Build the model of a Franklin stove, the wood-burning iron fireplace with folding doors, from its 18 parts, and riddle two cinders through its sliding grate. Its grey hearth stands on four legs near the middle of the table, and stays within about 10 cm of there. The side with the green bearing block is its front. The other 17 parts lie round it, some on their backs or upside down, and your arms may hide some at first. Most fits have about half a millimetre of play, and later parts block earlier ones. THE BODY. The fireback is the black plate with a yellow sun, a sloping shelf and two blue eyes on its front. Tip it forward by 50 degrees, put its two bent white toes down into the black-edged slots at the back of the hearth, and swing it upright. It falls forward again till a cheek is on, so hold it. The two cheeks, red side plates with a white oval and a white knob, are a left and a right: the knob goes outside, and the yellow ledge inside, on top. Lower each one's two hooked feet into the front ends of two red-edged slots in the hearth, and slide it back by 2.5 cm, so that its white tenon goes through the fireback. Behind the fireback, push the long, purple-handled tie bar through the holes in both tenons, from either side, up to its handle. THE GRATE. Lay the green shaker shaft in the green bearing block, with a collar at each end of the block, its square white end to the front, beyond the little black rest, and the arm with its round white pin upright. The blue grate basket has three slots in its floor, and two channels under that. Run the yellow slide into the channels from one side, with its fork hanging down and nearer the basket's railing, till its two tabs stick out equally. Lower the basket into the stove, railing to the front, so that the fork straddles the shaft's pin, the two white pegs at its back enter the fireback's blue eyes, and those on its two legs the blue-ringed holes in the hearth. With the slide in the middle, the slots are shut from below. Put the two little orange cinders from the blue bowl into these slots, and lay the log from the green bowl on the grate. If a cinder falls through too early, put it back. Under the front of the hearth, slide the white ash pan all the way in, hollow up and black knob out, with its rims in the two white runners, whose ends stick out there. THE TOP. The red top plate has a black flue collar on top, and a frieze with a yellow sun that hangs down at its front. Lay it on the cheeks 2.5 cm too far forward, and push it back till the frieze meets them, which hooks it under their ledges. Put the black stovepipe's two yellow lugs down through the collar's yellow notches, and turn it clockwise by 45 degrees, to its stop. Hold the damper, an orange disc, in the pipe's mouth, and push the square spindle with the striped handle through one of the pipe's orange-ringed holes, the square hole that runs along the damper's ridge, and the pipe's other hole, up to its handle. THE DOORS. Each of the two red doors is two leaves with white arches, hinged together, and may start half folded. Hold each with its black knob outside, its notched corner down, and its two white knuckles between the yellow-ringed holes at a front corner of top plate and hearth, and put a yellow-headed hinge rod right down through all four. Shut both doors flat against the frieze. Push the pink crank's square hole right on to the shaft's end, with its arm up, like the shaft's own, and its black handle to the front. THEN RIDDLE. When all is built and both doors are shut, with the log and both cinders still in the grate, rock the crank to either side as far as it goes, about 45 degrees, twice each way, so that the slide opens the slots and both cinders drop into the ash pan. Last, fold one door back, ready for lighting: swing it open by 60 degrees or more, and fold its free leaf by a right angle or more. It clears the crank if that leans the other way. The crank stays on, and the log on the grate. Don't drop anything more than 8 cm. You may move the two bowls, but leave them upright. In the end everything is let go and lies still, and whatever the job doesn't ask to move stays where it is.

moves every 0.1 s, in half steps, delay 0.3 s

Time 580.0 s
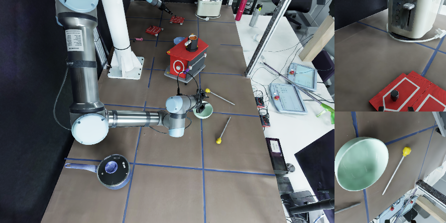C555 R559705416566554551500431572031 L510738732568564535548497412034

L506506505
L517514509
L525520512
L525522512
L529524514
L529526514
L531528515
L533530515
